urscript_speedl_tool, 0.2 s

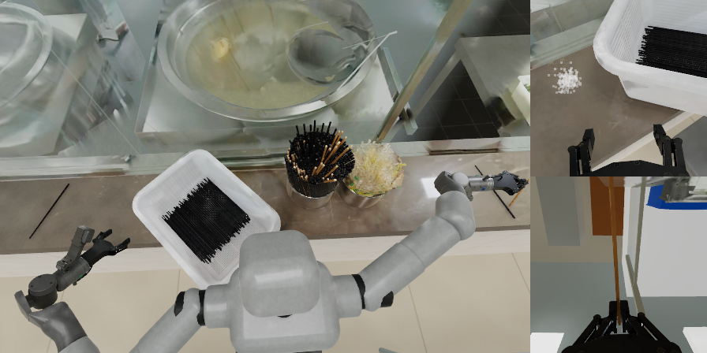R 919 893 419, 100 3 4, -4 5 100, 4. L -539 938 239, 31 59 74, 92 1 -39, 72. Camera 1112, -2 89 45, 100 2 0

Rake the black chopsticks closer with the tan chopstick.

speedl(in_tool([0.003, 0.014, -0.087, 0.05, 0.13, 0.01]), a=5) # right
rq_move(255) # right
speedl(in_tool([0.000, 0.000, 0.000, 0.00, 0.00, 0.00]), a=5) # left
rq_move(0) # left
